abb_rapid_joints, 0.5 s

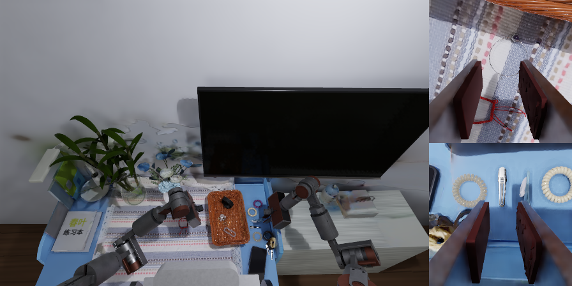R joints 139 -58 -115 -93 71 112 -52, 422 -293 103, 0 37 -93, 100 0 0, 19. L joints -122 -99 148 -101 -27 109 0, 446 54 101, 8 -23 -97, -94 -33 0, 26. Camera -51 -37 1222, 67 -1 -75, -2 -100 -1
T_ROB_R: MoveAbsJ [138.7,-58.0,-114.8,-93.2,71.0,112.2,-52.0], vmax, fine, tool0;
T_ROB_R: g_MoveTo 18.6;
T_ROB_L: MoveAbsJ [-122.2,-98.8,148.0,-100.6,-26.8,108.5,-0.2], vmax, fine, tool0;
T_ROB_L: g_MoveTo 26.3;

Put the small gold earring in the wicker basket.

T_ROB_R: MoveAbsJ [138.7,-58.2,-114.7,-93.1,71.1,112.2,-52.0], vmax, fine, tool0;
T_ROB_R: g_MoveTo 17.9;
T_ROB_L: MoveAbsJ [-113.9,-85.2,139.2,-115.6,-23.7,111.5,-7.2], vmax, fine, tool0;
T_ROB_L: g_MoveTo 26.1;
